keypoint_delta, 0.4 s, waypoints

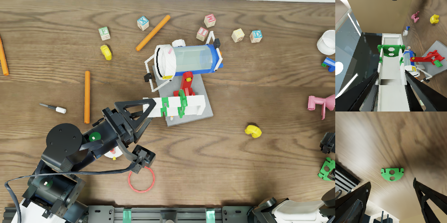R 514 784 108, -1 100 0, 58 0 81, 86. L -17 556 189, 81 8 59, -3 100 -9, 50. Camera 856, 3 95 32, 100 -4 0

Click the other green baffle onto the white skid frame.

R500504499509501500497500498 L500500500501459504499542496
